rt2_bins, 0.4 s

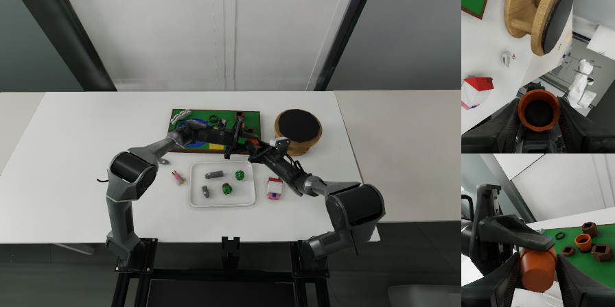R 340 -100 190, 76 63 -14, 50 -71 -50, 42. L 345 -98 191, 5 -93 -36, 42 -30 85, 42. Camera -137 -21 907, 52 0 -86, 0 -100 0

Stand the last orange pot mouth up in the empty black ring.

0 120 121 129 128 128 128 113 128 128 127 128 127 128 180
